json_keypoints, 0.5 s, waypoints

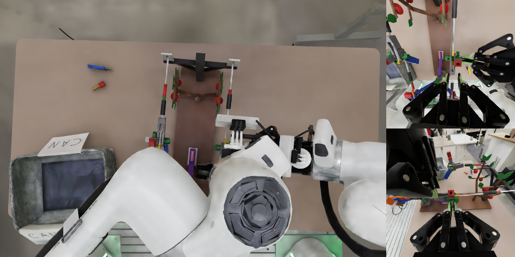R 415 -110 206, 9 86 -50, 100 -9 3, 10. L 373 -71 249, -1 -2 -100, -10 -99 2, 29. Camera 455 -8 852, 2 2 -100, -1 -100 -2
{"right": {"points": [404.3, -213.1, 265.2, 400.5, -108.1, 205.3, 430.2, -110.9, 206.1]}, "left": {"points": [374.4, -68.4, 368.8, 370.8, -94.7, 249.3, 375.8, -46.4, 248.4]}}

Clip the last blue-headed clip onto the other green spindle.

{"right": {"points": [404.6, -212.9, 265.1, 405.5, -108.4, 205.4, 425.6, -110.2, 205.9]}, "left": {"points": [448.2, 74.7, 415.7, 448.2, 33.2, 301.2, 466.9, 71.0, 295.4]}}
